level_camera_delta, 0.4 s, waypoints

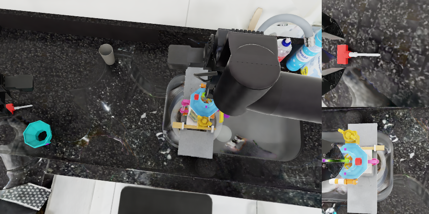R 140 644 251, 0 100 0, 11 0 99, 4. L -569 845 278, -25 97 -3, 18 1 -98, 55. Camera 884, 0 95 31, 100 0 0

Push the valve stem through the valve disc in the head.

R500500500500500500496 L496520498500500500499
